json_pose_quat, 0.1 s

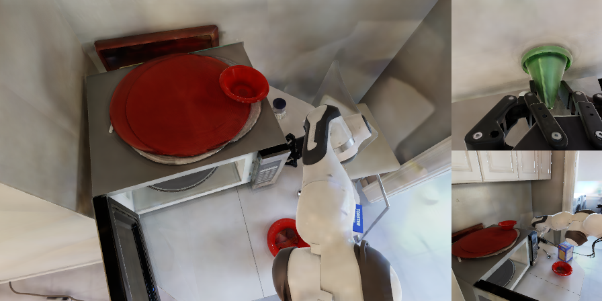R 744 -94 48, 8 66 -75, -99 13 0, 37. Camera 344 131 923, 45 -3 -89, -7 -100 0
{"arm": {"position": [0.744, -0.094, 0.048], "rotation": [0.267, -0.616, 0.702, 0.237], "gripper": 0.037}}

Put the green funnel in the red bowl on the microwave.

{"arm": {"position": [0.743, -0.096, 0.050], "rotation": [0.269, -0.613, 0.703, 0.238], "gripper": 0.000}}
